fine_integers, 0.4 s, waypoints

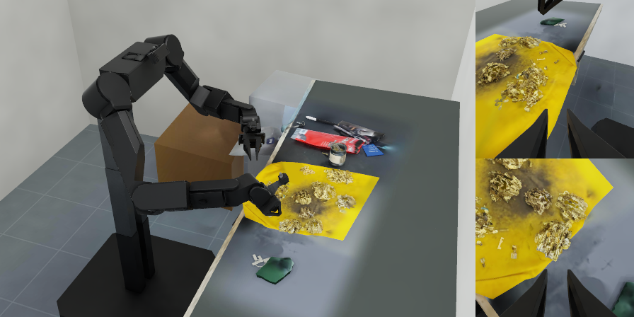R 580 -185 98, 42 42 -81, 72 -70 1, 22. L 407 105 86, 37 -83 -43, -91 -41 0, 20. Camera 899 -1475 1213, -27 78 -56, 94 33 0
58029,-18451,9762,-25645,-10863,-8457,2180,40718,10519,8640,18896,-12246,11999,2032

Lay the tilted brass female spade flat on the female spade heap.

57556,-19411,9276,-25764,-10711,-8334,2194,40707,10511,8624,18874,-12257,11990,2204
